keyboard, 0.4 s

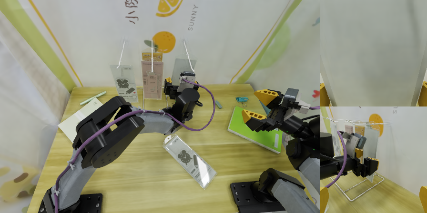R 318 383 281, -75 -1 66, 66 -4 75, 93. L 103 461 450, 0 4 100, 100 8 0, 84. Camera 620, 3 83 56, 100 -3 0

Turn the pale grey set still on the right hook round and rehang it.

R> w1 L> a3 s28 k1 e2 j2 x18
